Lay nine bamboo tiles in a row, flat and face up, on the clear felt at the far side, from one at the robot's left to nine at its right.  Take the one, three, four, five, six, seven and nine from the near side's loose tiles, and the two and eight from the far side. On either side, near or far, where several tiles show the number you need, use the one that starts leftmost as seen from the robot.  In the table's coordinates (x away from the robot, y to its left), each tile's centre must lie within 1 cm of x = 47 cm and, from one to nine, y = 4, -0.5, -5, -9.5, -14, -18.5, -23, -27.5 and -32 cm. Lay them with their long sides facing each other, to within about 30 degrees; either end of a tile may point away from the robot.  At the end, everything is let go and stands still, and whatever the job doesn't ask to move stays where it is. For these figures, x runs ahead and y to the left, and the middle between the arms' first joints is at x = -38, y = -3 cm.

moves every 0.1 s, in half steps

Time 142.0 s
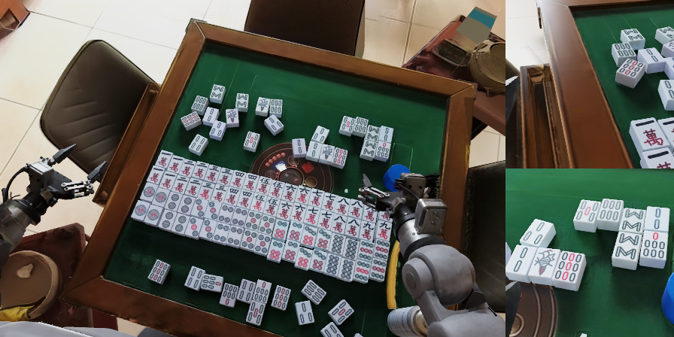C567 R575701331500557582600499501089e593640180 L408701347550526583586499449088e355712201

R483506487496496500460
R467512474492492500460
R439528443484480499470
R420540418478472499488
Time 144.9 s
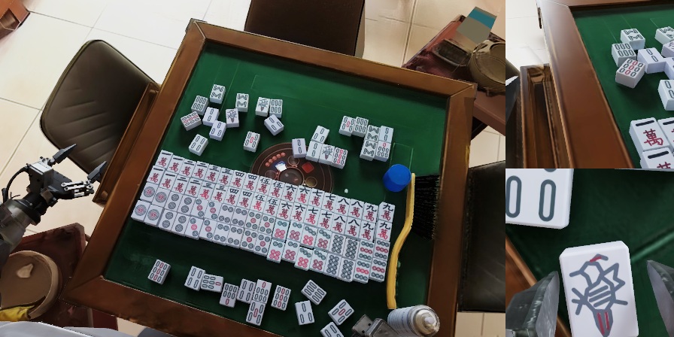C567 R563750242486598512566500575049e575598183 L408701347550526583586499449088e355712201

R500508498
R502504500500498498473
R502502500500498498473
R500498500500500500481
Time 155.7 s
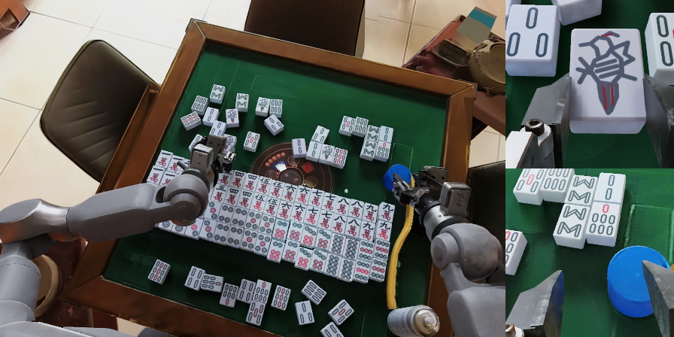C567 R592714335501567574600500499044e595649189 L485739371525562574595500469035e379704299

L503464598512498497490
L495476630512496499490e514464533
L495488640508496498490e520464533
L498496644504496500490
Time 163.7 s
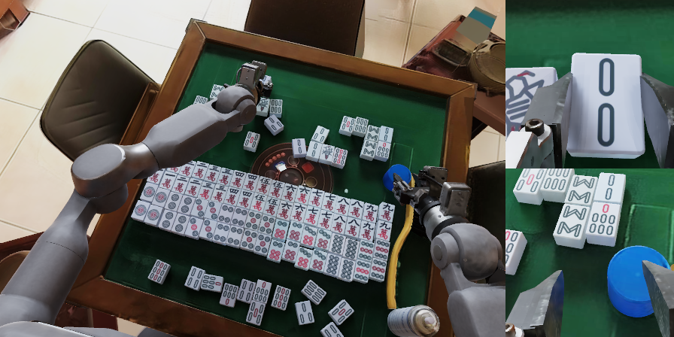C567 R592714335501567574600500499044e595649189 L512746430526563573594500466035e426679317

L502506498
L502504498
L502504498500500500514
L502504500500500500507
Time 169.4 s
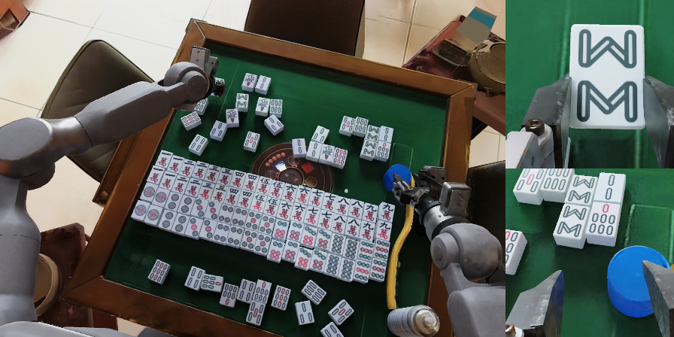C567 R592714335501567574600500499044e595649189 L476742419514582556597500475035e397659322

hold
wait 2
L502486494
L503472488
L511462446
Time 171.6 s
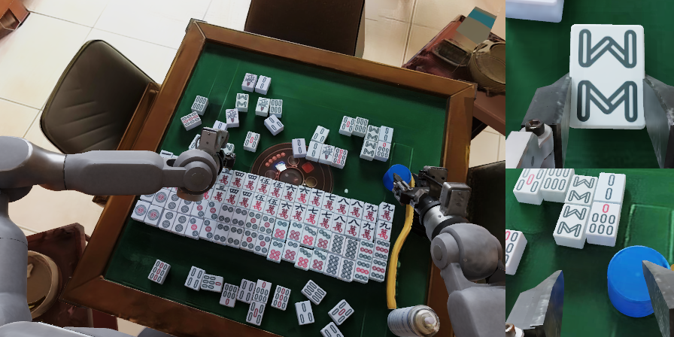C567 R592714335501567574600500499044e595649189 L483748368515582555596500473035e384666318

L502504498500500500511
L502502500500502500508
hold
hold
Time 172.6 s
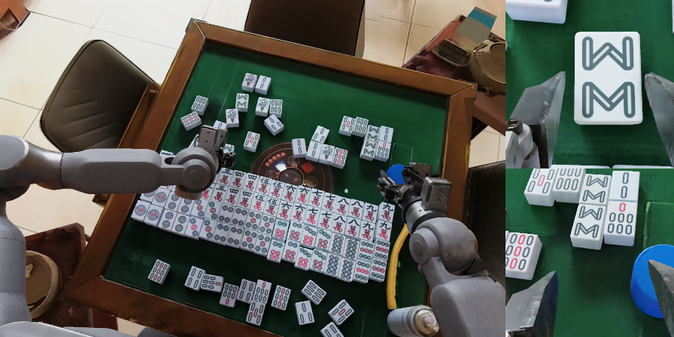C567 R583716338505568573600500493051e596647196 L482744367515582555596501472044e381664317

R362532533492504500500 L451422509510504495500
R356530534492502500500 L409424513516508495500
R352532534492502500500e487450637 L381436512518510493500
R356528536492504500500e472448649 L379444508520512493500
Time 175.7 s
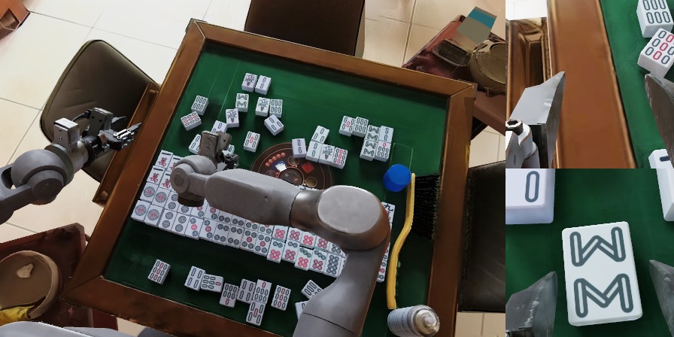C567 R483750368515580557597500475051e545653286 L425716376536557574590500457044e326654268

R498508498
R498502500500500502470
R498500500500500502470
R498498500500500500479
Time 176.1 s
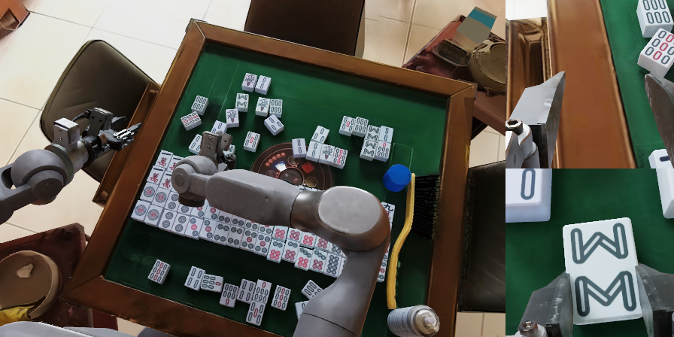C567 R483750368515581557597500474034e545653286 L425716376536557574590500457044e326654268

R498496500500500500489
R498480500500500500489
R496466500500498500489
R496456502
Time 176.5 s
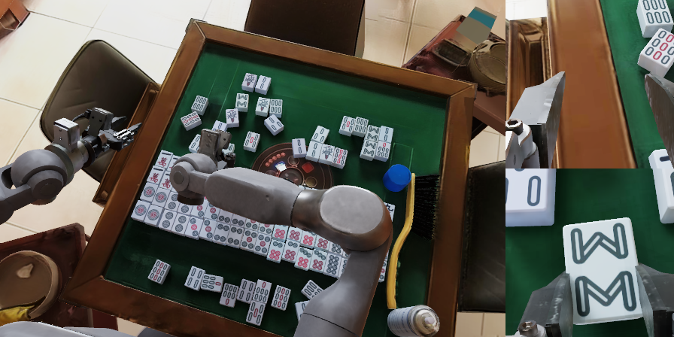C567 R483747367515581557597500475034e546651286 L425716376536557574590500457044e326654268

R498458502
R498474502
R498488502
hold
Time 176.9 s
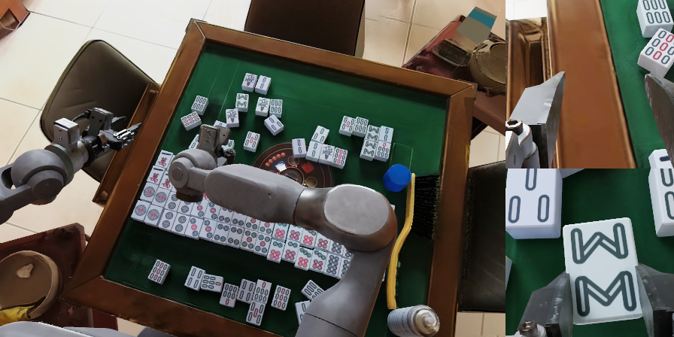C567 R483742368515581557597500475034e547649285 L425716376536557574590500457044e326654268

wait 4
R510488505
R520476509
R561468529
R596468543
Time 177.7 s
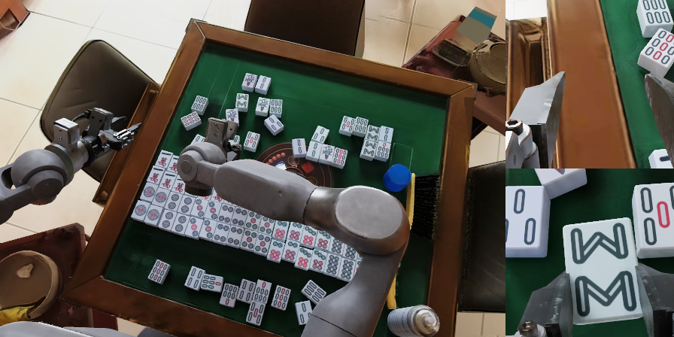C567 R490738371514581557597500476034e551646283 L425716376536557574590500457044e326654268

R629474555500506500490
R637482559
R639492559
R641496559
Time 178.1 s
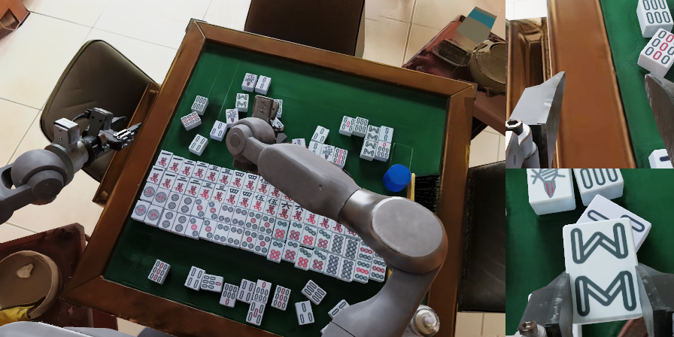C567 R515735382514581557597500475034e562644276 L425716376536557574590500457044e326654268

R641498557
R643498558
R643502558e511490491
R643504558e500490500
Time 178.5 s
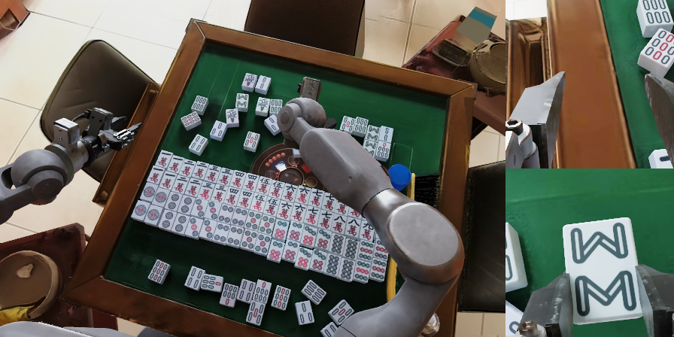C567 R542735394514581557597501475034e566643273 L425716376536557574590500457044e326654268

R647504558502506496490
R645506560502506498490
R633520555
R634530551e452534538
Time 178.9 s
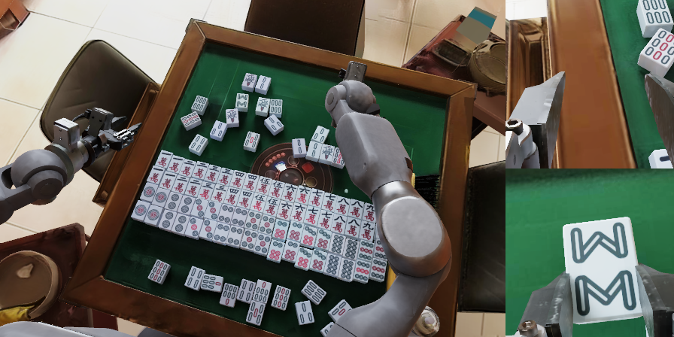C567 R568737405514581557597502474034e563647275 L425716376536557574590500457044e326654268

R587546531e454534534
R548554511500504494490
R508554502
R498546500
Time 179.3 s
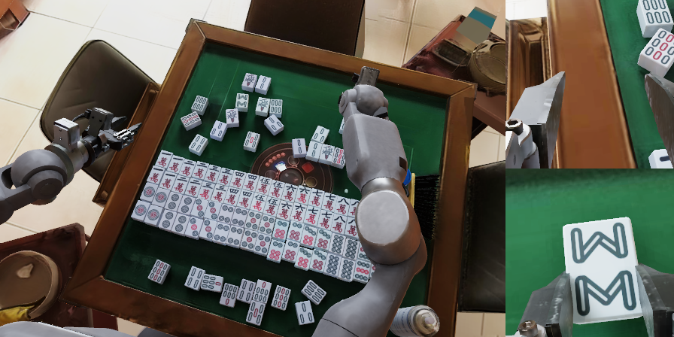C567 R577747408516581557596500472034e557653280 L425716376536557574590500457044e326654268

R500526502
R502516500
R500508502
R500506502e488496507
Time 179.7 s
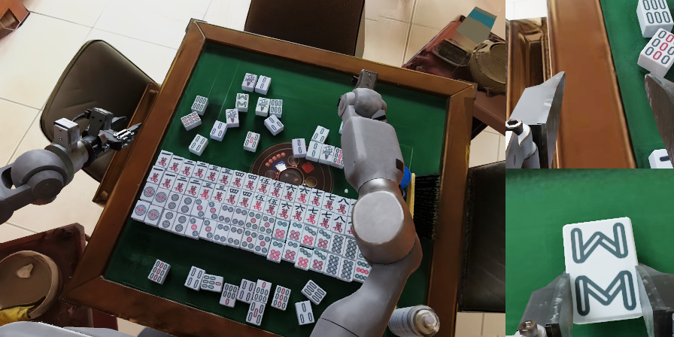C567 R577749408516581557596501472034e556655280 L425716376536557574590500457044e326654268

R498506502e488494507
hold
R502498502500500498514
R500498502500500500512
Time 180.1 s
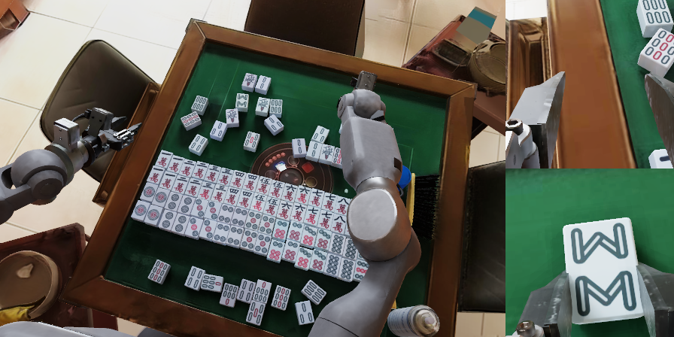C567 R577750408516581557596500472035e555654281 L425716376536557574590500457044e326654268

R500498504500500500509
hold
R496502502
R496504500
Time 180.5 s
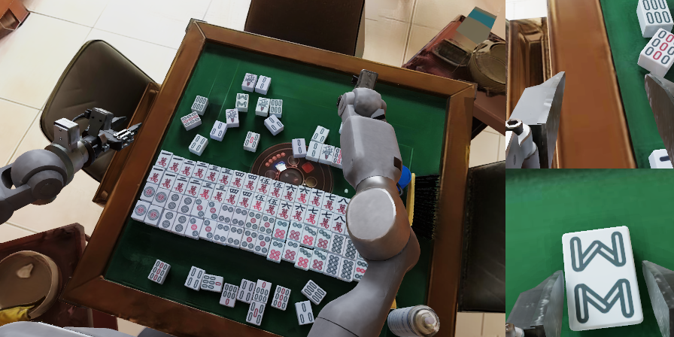C567 R577749408517581557596500472044e555654281 L425716376536557574590500457044e326654268

R496504500
R496504500
R498504500
R498502500
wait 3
R500494500
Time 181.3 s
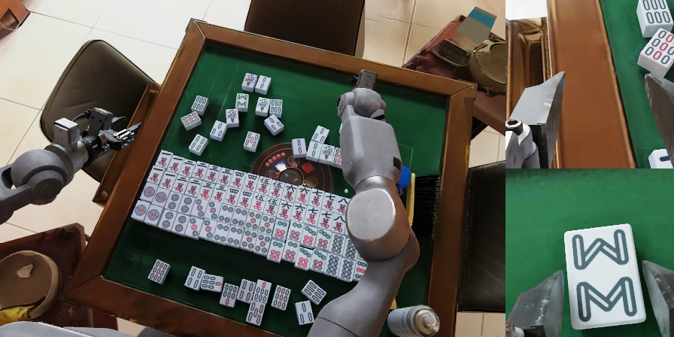C567 R577750408516581557596500472044e555653281 L425716376536557574590500457044e326654268

R500486500
R500462496
R503440490
R492438460504496498508
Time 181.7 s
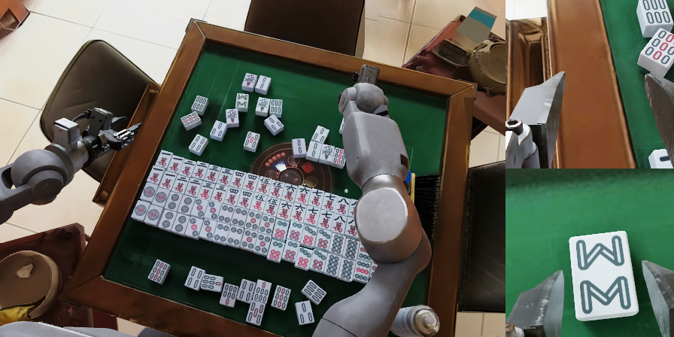C567 R577742406517580557596499472045e559647278 L425716376536557574590500457044e326654268

R478448429508492498508
R466468394506490500505e583410412
R458478376506488500500e575418406
R459486364508488498500
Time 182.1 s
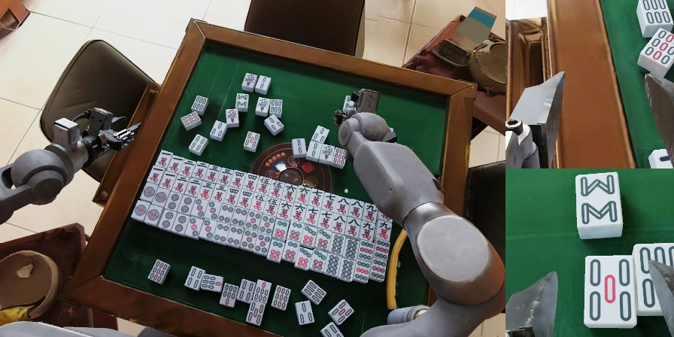C567 R571735386514576563598500478051e575632261 L425716376536557574590500457044e326654268

R459492360508488498500
R455498357508488500500
R453498359508488500500
R455502357508488500500
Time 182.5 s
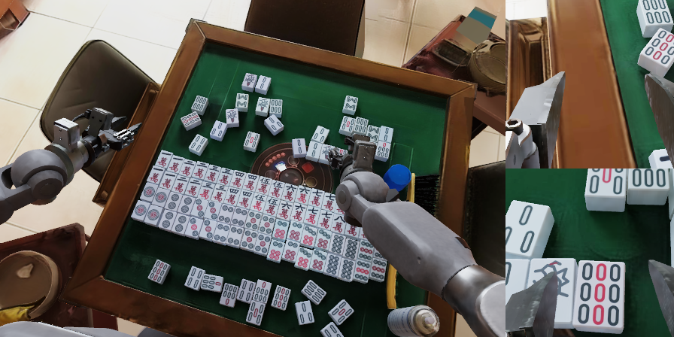C567 R563734359510571569599499487051e587627238 L425716376536557574590500457044e326654268

R455502359508488502500
R457502358508490502500e534506382
R457500360510490503500e529516375
R457502360508490502500
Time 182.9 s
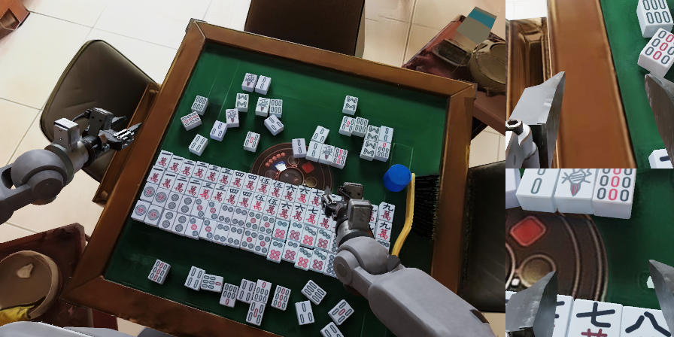C567 R556734331504566575600498496051e593633212 L425716376536557574590500457044e326654268

R459502362508492502500
R459500372508492504500
R458498382510494507500
R464490378514498509500e358682232
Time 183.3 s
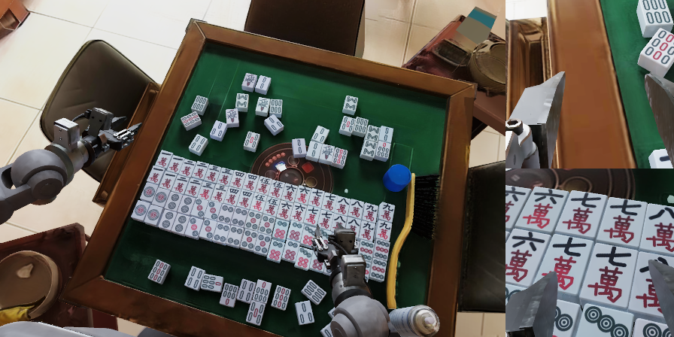C567 R547734307497561579600498506051e587661169 L425716376536557574590500457044e326654268

R472494356512500507500e334560265
R474508348508498504500
R470510354508494504500
R472520352504494502500
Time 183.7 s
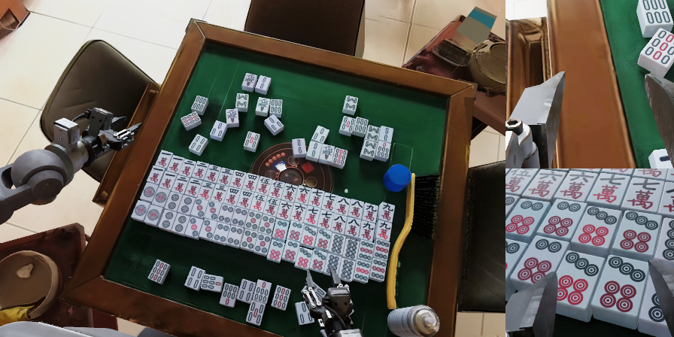C567 R539733280491553584599499512051e555659132 L425716376536557574590500457044e326654268

R474526354504496502500
R475536367502496502500
R478550377500496502500e394438468
R488544423e425488478
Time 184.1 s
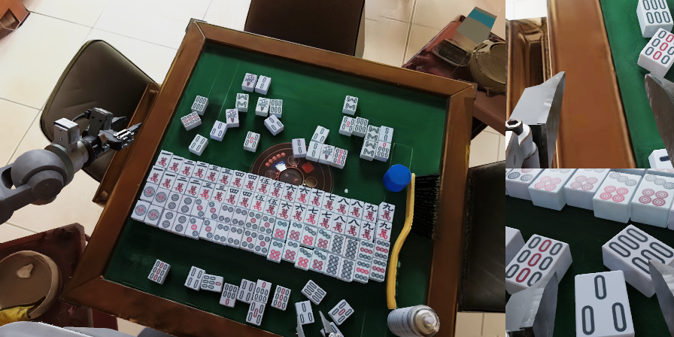C567 R533739256485550586599499517051e534642122 L425716376536557574590500457044e326654268

R504536464
R500512492
R500504498
hold
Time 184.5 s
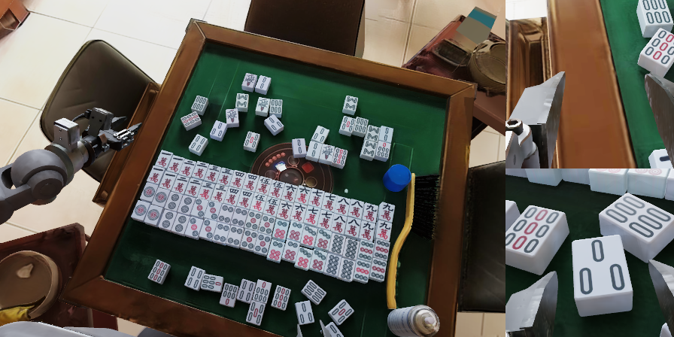C567 R533741253486550585599500516051e531644121 L425716376536557574590500457044e326654268

hold
R495508524
R487518549500496500500
R488524543
R493526524
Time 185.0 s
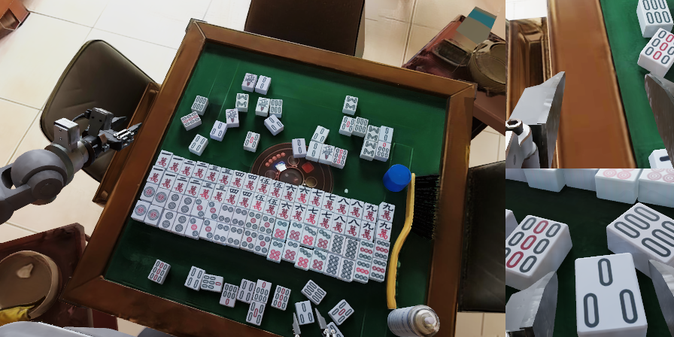C567 R531745260485550585598500518051e535652122 L425716376536557574590500457044e326654268

R500532506
R500526502
R500516500
R500508500
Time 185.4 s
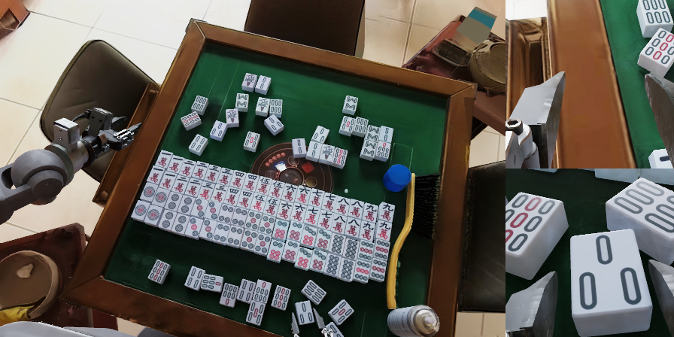C567 R531750260485550585598500518051e537656123 L425716376536557574590500457044e326654268

R502502500502500500471
R502500500502500500471
R500498500500500500479
R500496500500500500489
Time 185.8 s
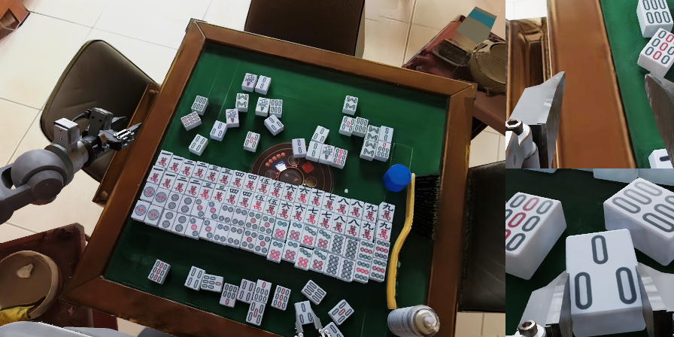C567 R531750260485550586598500518034e537656123 L425716376536557574590500457044e326654268

R500482500500500500489
R500466500500500500489
R500460502
R500460500
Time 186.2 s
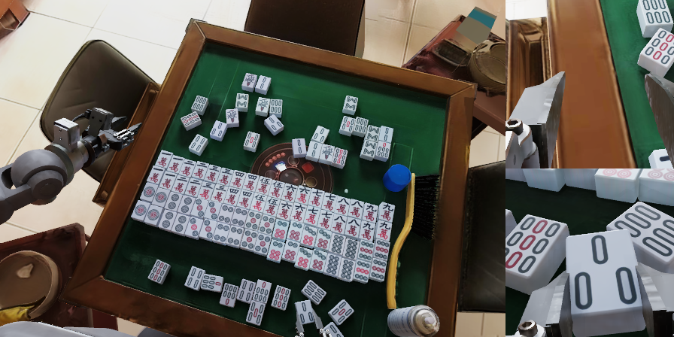C567 R531744260485549586598501518034e536652122 L425716376536557574590500457044e326654268

R500476500
R500492500
hold
hold
R504486508
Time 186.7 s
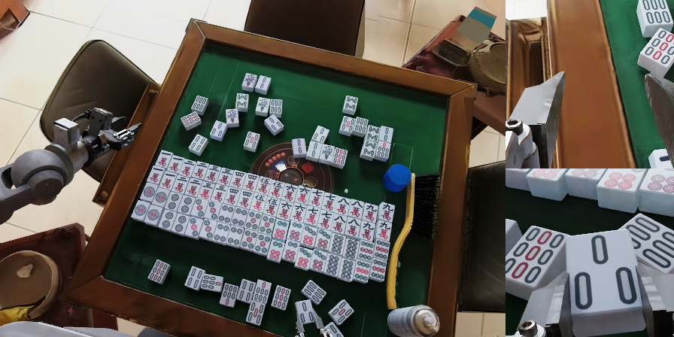C567 R531742260485550585598500517034e536651122 L425716376536557574590500457044e326654268

R507472518500502500490
R515464563504506498490
R525462601506508498490
R523462631510506501490
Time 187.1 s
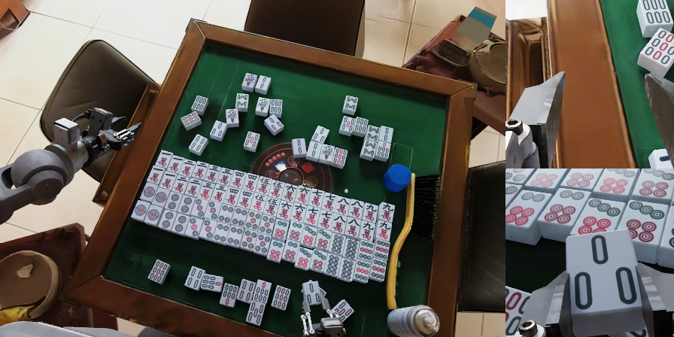C567 R536737274490550586599501511034e542661126 L425716376536557574590500457044e326654268

R523468643512508499490
R518476647512508499490
R512482647510506501490
R508486647508506498490
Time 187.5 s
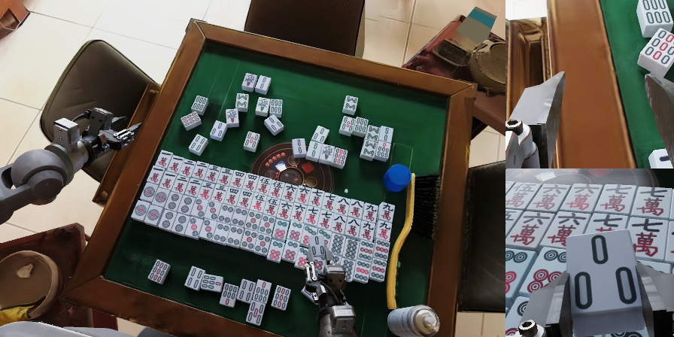C567 R541735301496546589600500504034e559688145 L425716376536557574590500457044e326654268

R506486647508508498490
R500486648508508500490
R498486652508508500490e536588662
R494488652506508500490e529570668
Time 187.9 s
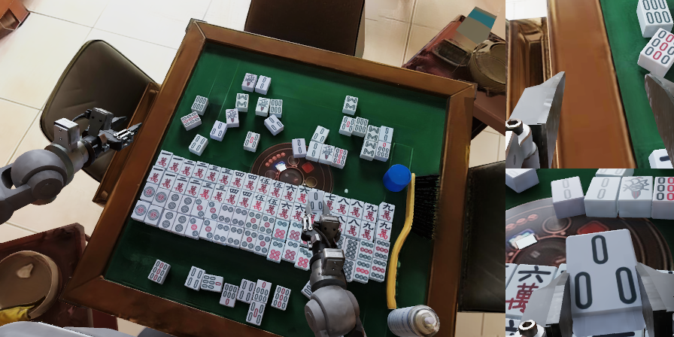C567 R542734330503543590600500497034e565710174 L425716376536557574590500457044e326654268

R492490650502506498490
R486490649502508500490
R484488649504508500490e487534664
R478492647502508500490e493508662
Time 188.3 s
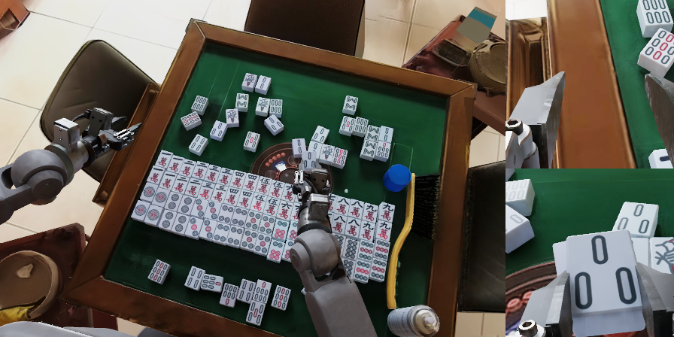C567 R540734359508543590600500491034e563720206 L425716376536557574590500457044e326654268

R480492647498508498490
R470494647498506500490
R470494645498506500490e466476650
R471500641496508500490e470458649
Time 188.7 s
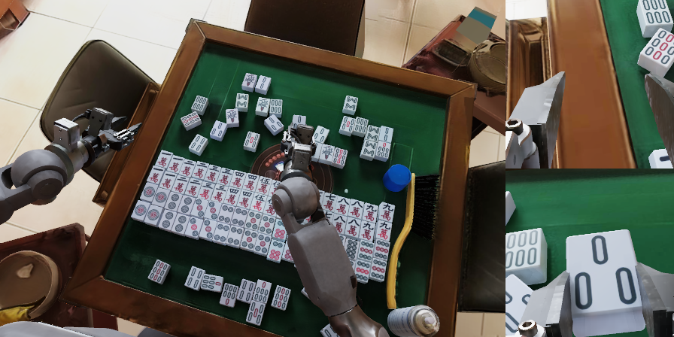C567 R534735387513545588599501486034e555719236 L425716376536557574590500457044e326654268

R470494643496508498490
R461500640494506500490
R459506638494506500490e435430635
R463520624496506500490e440422619
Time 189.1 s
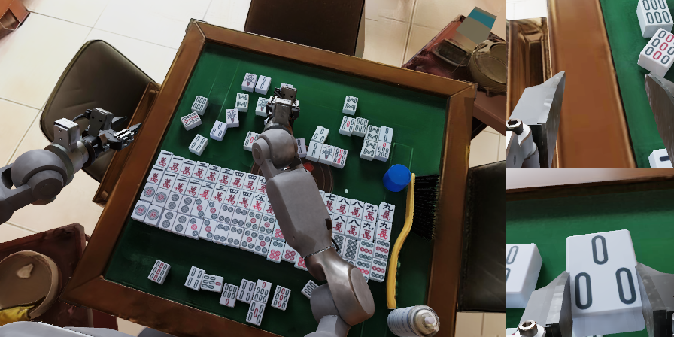C567 R527736411515548586598501482034e545710260 L425716376536557574590500457044e326654268

R472528609496506498490
R487544561
R499550520
R508546500e502490506
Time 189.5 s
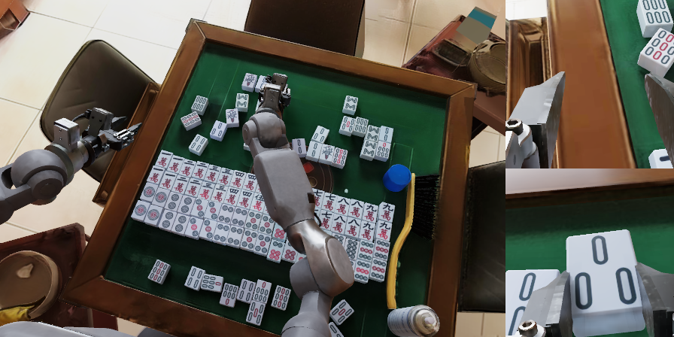C567 R522745425517550585598501479034e534701273 L425716376536557574590500457044e326654268

R506538498e508490504
R506518500
R506510502
R502506502
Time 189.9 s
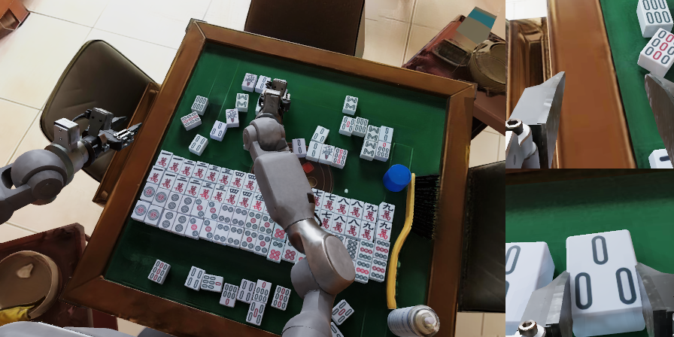C567 R523749425518550585598500479034e535700274 L425716376536557574590500457044e326654268

R502504500
hold
R500502500e510488505
R500502502500500498514e512486507
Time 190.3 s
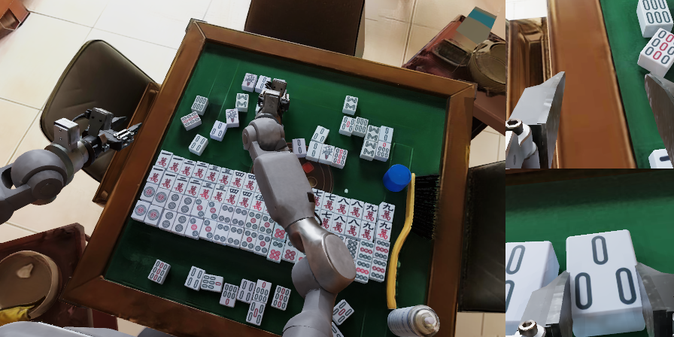C567 R522749425518550585598501479035e535700274 L425716376536557574590500457044e326654268

R504502500500498496508
R508502500500500498505
R508500500
hold
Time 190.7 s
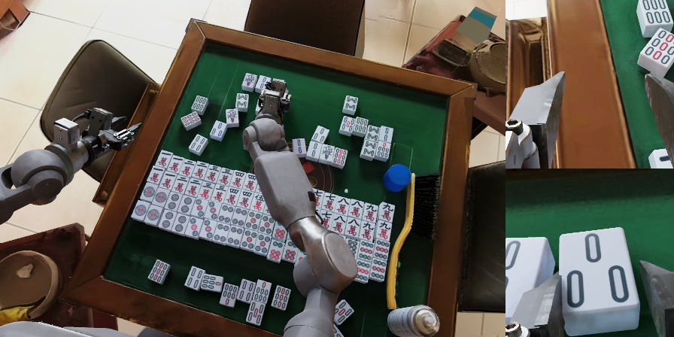C567 R523750425518550585598500480042e536699275 L425716376536557574590500457044e326654268

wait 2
R502492500
R502484500
R502462498
R502444498
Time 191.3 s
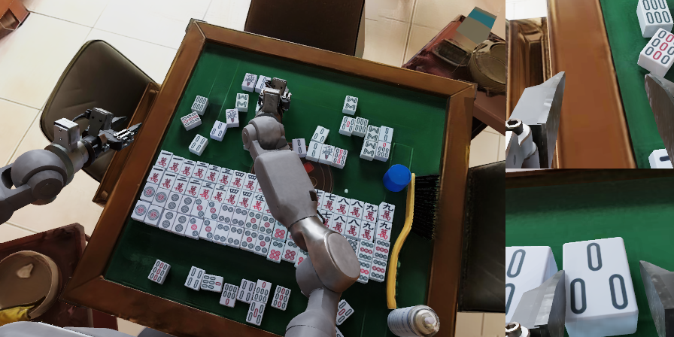C567 R523746424518550585598499479042e540698273 L425716376536557574590500457044e326654268

R494434460498476502511
R486438417496452502511e650476428
R500456382496440498508e673456403
R493476365494432494500
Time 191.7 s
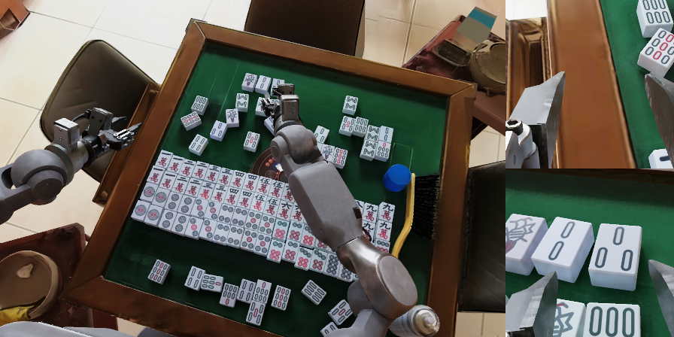C567 R518736407486553584599501515051e564692261 L425716376536557574590500457044e326654268

R489486365494432496500
R495490372494436496500
R497496374494440494500e573424436
R497498376496440494500e557428451
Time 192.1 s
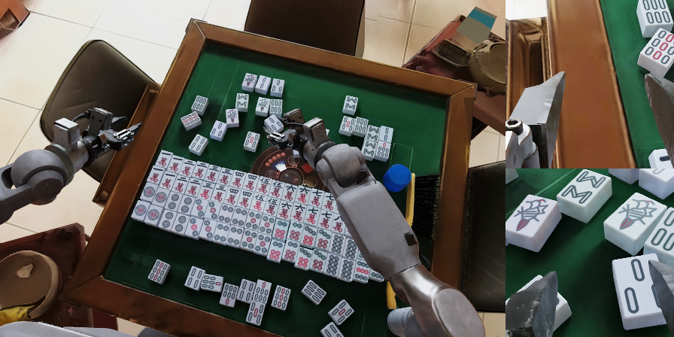C567 R514734380450557565580501560051e582679245 L425716376536557574590500457044e326654268

R497500372496436492500
R497502370494434492500
R497500370496432492500
R497502370496432492500
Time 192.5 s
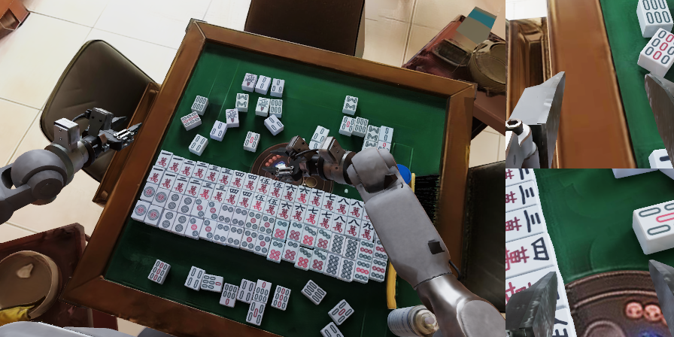C567 R510734350427561531539500592051e588670241 L425716376536557574590500457044e326654268

R495502370496432492500
R493500369498432492500
R491500371500432492500
R485500369500430492500
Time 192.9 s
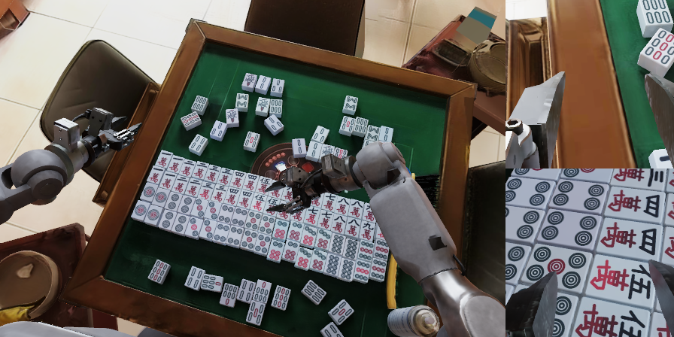C567 R509734322425566491488500599051e588665242 L425716376536557574590500457044e326654268

R483500367502430492500
R481500367502430494500
R481502365502428494500
R481504365504428494500e490406538
